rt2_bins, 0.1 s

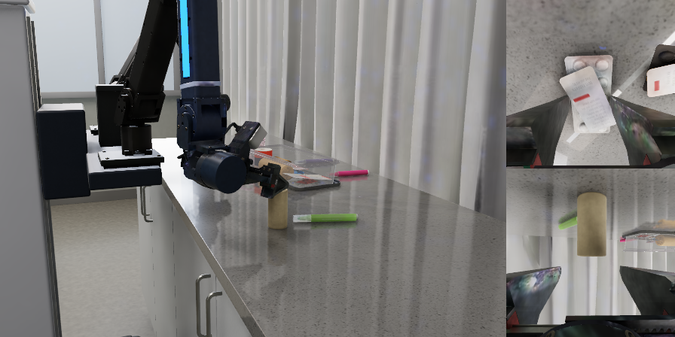R 230 -413 95, 89 33 -31, -35 94 -1, 74. L 303 349 17, 0 -1 -100, -79 -62 1, 47. Camera -118 -1252 311, 34 92 -20, 94 -35 0

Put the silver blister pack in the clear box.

0 128 128 128 128 128 128 32 129 128 132 129 126 128 159
